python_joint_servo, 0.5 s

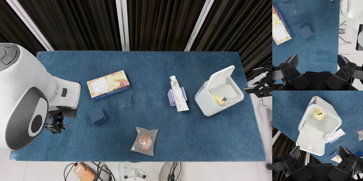R joints -21 -8 -5 -129 31 120 34, 490 -391 313, 23 39 -89, -86 52 0, 85. L joints 1 -39 -1 -153 1 112 44, 333 249 317, -2 2 -100, -100 -1 2, 85. Camera 195 14 882, 38 2 -92, 5 -100 1
right.servo_j([-0.370, -0.140, -0.089, -2.259, 0.536, 2.093, 0.588])
right.gripper.move(0.085)
left.servo_j([0.010, -0.688, -0.019, -2.662, 0.010, 1.958, 0.767])
left.gripper.move(0.085)

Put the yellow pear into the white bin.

right.servo_j([-0.379, -0.162, -0.084, -2.270, 0.491, 2.087, 0.624])
